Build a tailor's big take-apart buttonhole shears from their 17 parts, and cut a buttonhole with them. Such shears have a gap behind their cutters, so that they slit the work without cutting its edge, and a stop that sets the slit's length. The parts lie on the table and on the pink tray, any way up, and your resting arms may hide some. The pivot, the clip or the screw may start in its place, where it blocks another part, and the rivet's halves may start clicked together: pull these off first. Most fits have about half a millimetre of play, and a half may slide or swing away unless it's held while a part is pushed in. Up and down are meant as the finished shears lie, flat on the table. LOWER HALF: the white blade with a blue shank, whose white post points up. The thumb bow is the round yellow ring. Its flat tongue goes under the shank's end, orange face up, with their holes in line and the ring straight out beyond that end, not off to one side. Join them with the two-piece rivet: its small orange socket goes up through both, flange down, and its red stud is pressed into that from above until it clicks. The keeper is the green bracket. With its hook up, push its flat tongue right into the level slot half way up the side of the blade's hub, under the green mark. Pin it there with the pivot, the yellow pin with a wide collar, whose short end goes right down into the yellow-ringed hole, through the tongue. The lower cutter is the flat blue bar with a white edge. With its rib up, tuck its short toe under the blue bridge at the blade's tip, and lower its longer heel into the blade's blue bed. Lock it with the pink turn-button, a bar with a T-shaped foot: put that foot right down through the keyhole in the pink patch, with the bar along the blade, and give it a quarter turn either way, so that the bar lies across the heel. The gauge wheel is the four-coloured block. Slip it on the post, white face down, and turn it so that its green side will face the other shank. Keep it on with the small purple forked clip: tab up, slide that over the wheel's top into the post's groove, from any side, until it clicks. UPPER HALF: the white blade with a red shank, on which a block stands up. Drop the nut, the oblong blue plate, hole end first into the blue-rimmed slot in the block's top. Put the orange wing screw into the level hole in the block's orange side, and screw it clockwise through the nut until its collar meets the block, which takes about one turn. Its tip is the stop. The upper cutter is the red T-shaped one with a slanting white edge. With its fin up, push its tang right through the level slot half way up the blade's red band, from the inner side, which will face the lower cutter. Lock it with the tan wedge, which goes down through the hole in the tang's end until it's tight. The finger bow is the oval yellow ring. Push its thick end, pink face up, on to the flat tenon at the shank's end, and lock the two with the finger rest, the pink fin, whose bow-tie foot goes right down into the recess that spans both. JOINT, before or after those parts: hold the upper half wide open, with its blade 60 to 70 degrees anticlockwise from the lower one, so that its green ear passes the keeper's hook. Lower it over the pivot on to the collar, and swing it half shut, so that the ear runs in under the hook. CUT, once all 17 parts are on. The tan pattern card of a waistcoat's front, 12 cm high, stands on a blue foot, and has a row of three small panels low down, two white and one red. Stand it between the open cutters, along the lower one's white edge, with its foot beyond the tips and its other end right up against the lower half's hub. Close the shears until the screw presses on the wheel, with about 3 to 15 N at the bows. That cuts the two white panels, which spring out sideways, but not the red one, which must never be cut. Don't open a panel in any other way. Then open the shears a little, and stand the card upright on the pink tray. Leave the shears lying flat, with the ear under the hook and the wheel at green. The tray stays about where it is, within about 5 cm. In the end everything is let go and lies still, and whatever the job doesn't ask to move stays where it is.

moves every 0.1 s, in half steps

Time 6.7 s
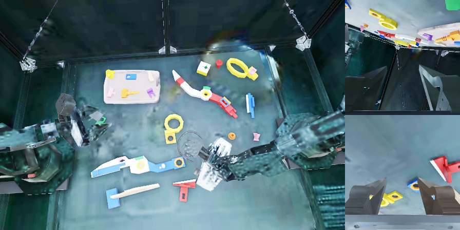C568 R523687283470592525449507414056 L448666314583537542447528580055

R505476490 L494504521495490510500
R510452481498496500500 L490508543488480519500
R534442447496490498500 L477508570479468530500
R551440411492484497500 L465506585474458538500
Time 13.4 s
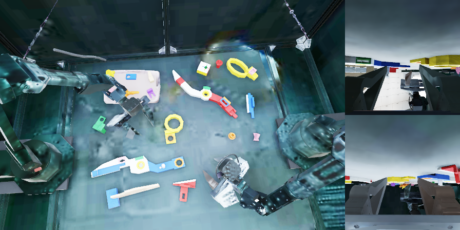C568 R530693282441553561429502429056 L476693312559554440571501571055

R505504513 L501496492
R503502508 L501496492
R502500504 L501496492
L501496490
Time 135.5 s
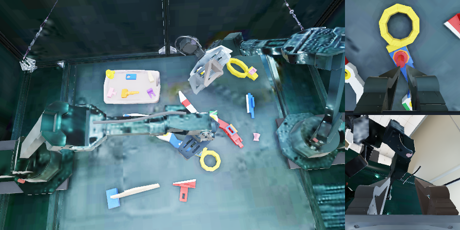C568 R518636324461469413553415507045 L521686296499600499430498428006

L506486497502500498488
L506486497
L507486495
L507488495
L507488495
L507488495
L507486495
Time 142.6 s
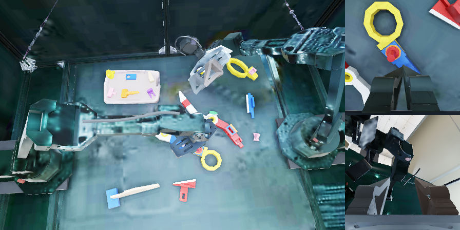C568 R518636324461469413553415507045 L517684296500600500418500443000

L401468502502602498538
L395474505502610498528
L393480509502612498508
L395486509502612498500
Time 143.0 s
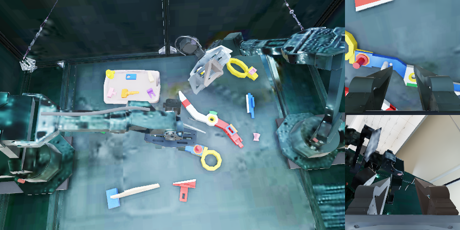C568 R518636324461469413553415507045 L497679295500600501402500519037

L396488509502612498500
L401492508502614500500
L403494508502614500500
L407498509502612500500
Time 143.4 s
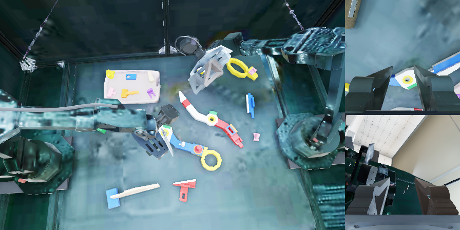C568 R518636324461469413553415507045 L478678295501600501441499581037

L409500509502610500500
L414500511502610500500
L417502510502610500500
L421504510502608500500
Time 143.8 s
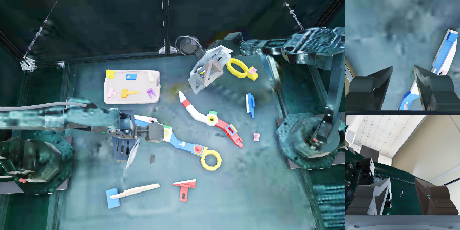C568 R518636324461469413553415507045 L462677296502600502510498599037

L423506510502608502500
L427506511502608502500
L431508511500608502500
L435510509500606502500
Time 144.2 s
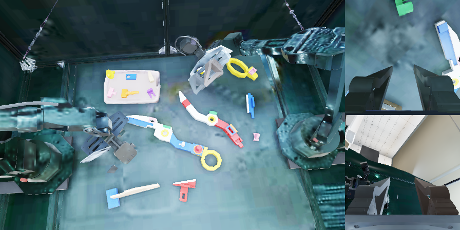C568 R518636324461469413553415507045 L449677299502600502573497568037

L439512510500606502500
L443514510500606502500
L447516511500604504500
L453522509500600504500
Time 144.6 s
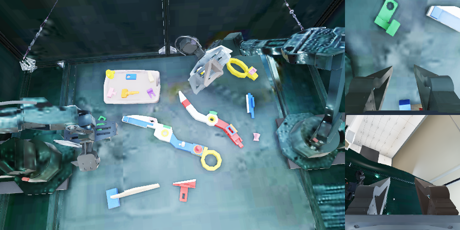C568 R518636324461469413553415507045 L439678301503600501600497504037

L459526510500598504500
L469534507500576504500
L477542506497554506500
L488532501497528506500
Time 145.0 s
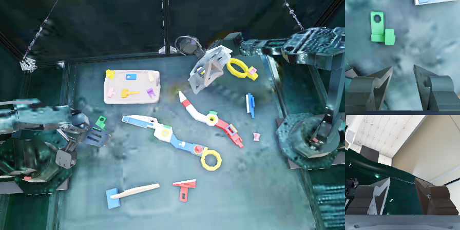C568 R518636324461469413553415507045 L435682303503600501592498460037

L494522499497510506500
L494514497497502506500
L496512498495502506500
L494512497495502506500
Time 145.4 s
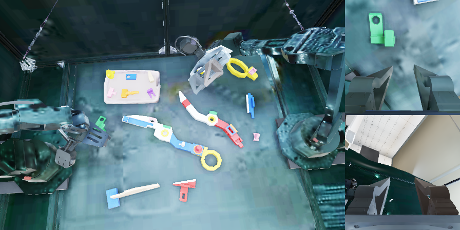C568 R518636324461469413553415507045 L434683303503600501590498457037

L496512498
L496512498
L494512497
L494512497
L494512497
L496510498
L496510498
L496510498
L496512518
L494512538
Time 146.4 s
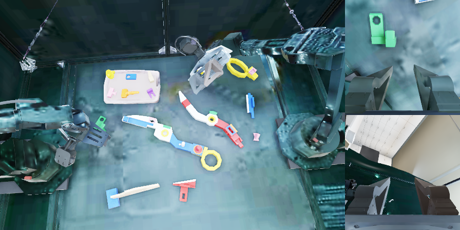C568 R518636324461469413553415507045 L434684305502600500590499456037

L494512556
L498512558
L499510544
L501520526
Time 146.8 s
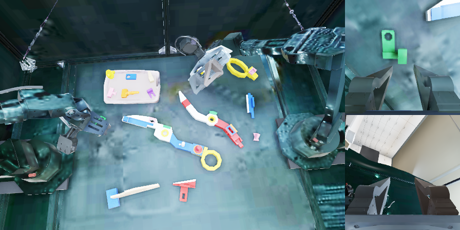C568 R518636324461469413553415507045 L433686313501600500590499457037

L503526514
L503528510
L497528506
L496522502
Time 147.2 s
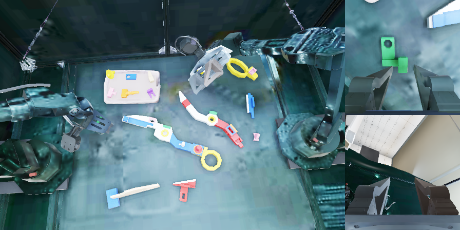C568 R518636324461469413553415507045 L433689315502600501590498457037

L494522499
L494522499
L496524498
L496524498
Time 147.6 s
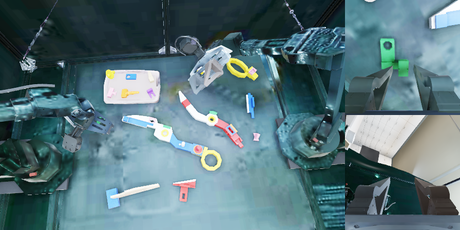C568 R518636324461469413553415507045 L433691315502600500590498457037

L496520498
L494514497
L494510497
L494510495
L494510495
L494508497
L494508497
L494508497
L494508497
L494508497
L494508495
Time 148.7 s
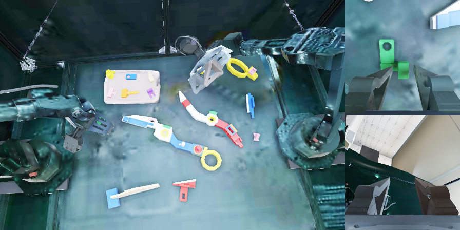C568 R518636324461469413553415507045 L433693315502600500590498457037

L494508497
L496506498
L498504498
L496504498
L498504498
L498504498
L498504498
L498504498
L498504498
L498504498
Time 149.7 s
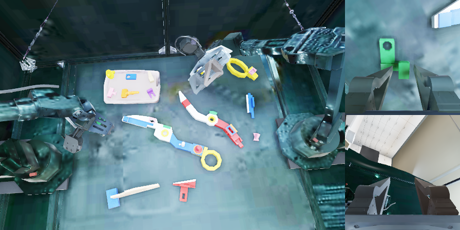C568 R518636324461469413553415507045 L433693315501600500590499457037

hold
hold
hold
L498500500502500500469
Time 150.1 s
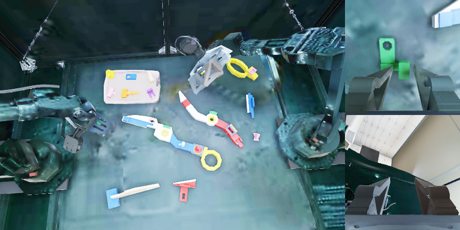C568 R518636324461469413553415507045 L433694315501600499590499457031

L498500500502500500469
L500500500500500500482
L502500500500500500492
L502500500500500500492
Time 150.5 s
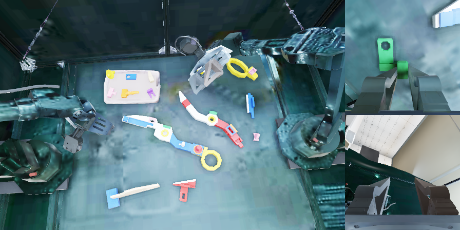C568 R518636324461469413553415507045 L433694315501600500590499457015

L502500500500500500492
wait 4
R508484479509492495460 L506476503500492498490
R514470457519484490460 L512452503502486498490
R528458424536470484469 L533448513502452498490
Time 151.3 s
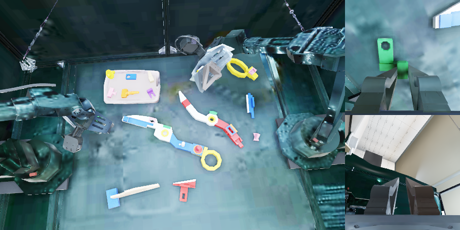C568 R520634320464477410548413504006 L433690315500600499594500465015

R536456401546458481489 L552454519502420498490
R543470394556452482500 L568466525502402498490
R548484400560450482500 L574476526500396498490
R550504421564450486500 L578482528500394496490
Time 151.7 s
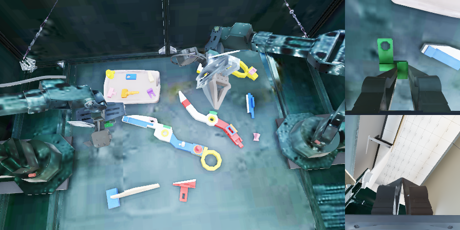C568 R528629304491511401539409487000 L444685319500600500596500528015

R551518437563450490500 L580484528502392496490
R547532455565450495500 L584486529502392496490
R542540466565450497500 L584486529502392498490
R534550485564448501500 L583486531500392496490
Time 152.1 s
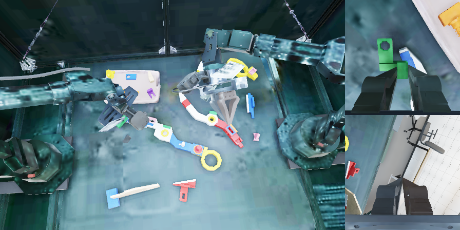C568 R536634297518543412541415467000 L455685322499600501561500579015

R524556496564446505500 L583486531502392496490
R511564511563446509500 L585486531502390496490
R498570520563446511500 L587486531503390494490
R481578528563444513500 L587486531503390494490
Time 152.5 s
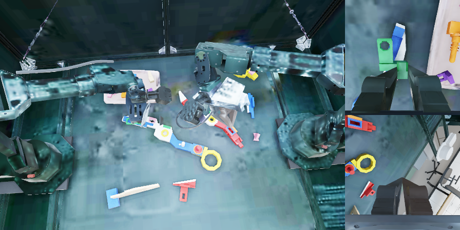C568 R539645299540576449562436453000 L470685328498600500484499599015

R466582535563444516500 L587486531503388494490
R444588536562442520500 L585490531505388494490
R430588537562440522500 L585492529505388494490
R410592533560438524500 L580498526505396494490
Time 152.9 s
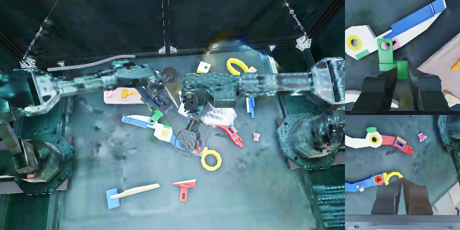C568 R531659306539592495584462461000 L484687333497600500422498562015

R395592527557436528500 L574504526503400494490
R384594518553438530500 L552516519503434494490
R378594510551440529500 L533526511505466494490
R378596497546444527500 L521510506505488494490
